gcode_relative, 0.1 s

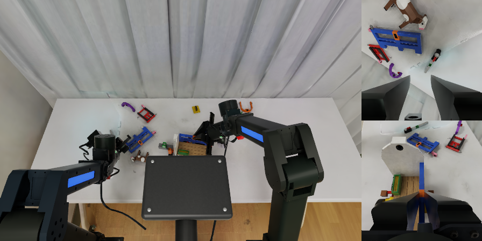R 394 -37 120, 11 70 -71, 99 -15 0, 8. L 348 266 98, 61 11 -78, -59 72 -36, 32. Camera 21 13 852, 52 1 -85, 2 -100 0

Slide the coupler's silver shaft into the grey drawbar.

T1 G91 G1 X0.0 Y0.0 Z0.0 A0.0 B0.0 C0.0 S0.0
T2 G91 G1 X0.8 Y6.3 Z-3.9 A4.0 B0.6 C-2.1 S32.9
